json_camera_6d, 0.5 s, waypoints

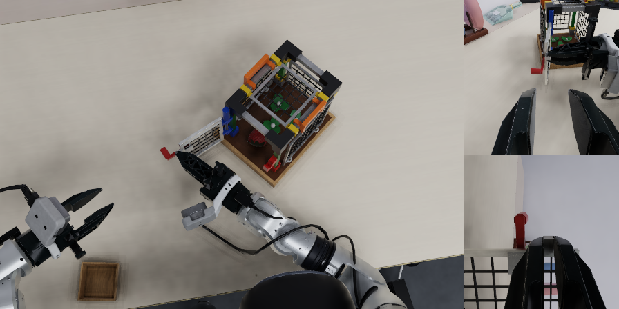R -85 4 863, -79 -58 18, -1 -28 -96, 8. L -200 71 775, 71 -53 46, 67 71 -22, 26. Camera 938, 0 -29 -96
{"right": {"position": [-0.085, 0.004, 0.863], "rotation": [-0.610, 0.762, -0.217, -0.009, -0.280, -0.960], "gripper": 0.008}, "left": {"position": [-0.200, 0.071, 0.775], "rotation": [0.212, -0.459, -0.863, 0.668, 0.712, -0.215], "gripper": 0.026}}

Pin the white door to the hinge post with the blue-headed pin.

{"right": {"position": [-0.092, -0.003, 0.865], "rotation": [-0.611, 0.761, -0.218, -0.008, -0.281, -0.960], "gripper": 0.005}, "left": {"position": [-0.200, 0.071, 0.775], "rotation": [0.213, -0.459, -0.863, 0.670, 0.711, -0.213], "gripper": 0.027}}
